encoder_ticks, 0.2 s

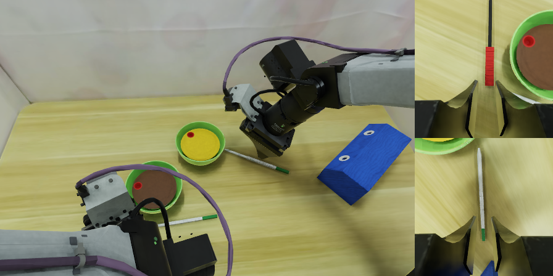R joints 26 102 65 -33 -13 -32, 315 -132 51, 20 34 -92, 87 -49 1, 20. L joints -74 91 38 -51 -56 -106, 169 164 43, 76 35 -54, 42 -91 0, 24. Camera -4 45 544, 58 -9 -81, -9 -99 5
2349,3205,2786,1672,1905,1683,20,1206,3087,2486,1473,1409,838,24

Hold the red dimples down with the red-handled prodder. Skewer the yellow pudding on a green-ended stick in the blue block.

2355,3213,2787,1675,1891,1670,19,1200,3094,2501,1439,1379,821,24
